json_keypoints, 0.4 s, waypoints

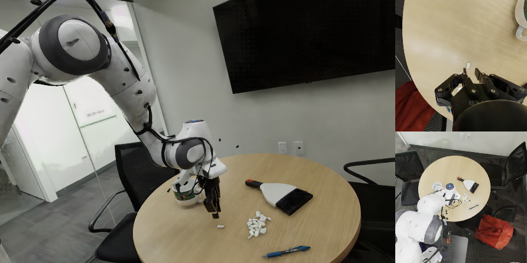R 571 -96 67, 0 -1 -100, 96 27 0, 32. Camera -14 -514 560, 79 56 -25, 52 -83 -23
{"arm": {"points": [571.5, -95.0, 186.9, 546.3, -102.5, 67.1, 595.9, -88.8, 66.8]}}

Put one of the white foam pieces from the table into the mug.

{"arm": {"points": [570.1, -92.5, 162.5, 545.0, -99.8, 42.5, 595.1, -85.8, 42.4]}}
